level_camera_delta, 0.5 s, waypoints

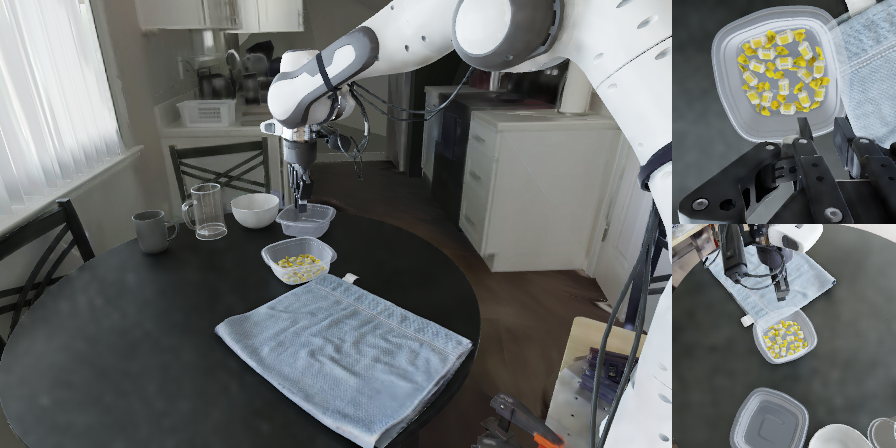R -93 361 940, -6 100 6, 33 8 -94, 23. Camera 562, -1 40 92, 100 2 0

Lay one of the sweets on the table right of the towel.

R469549526497490501500
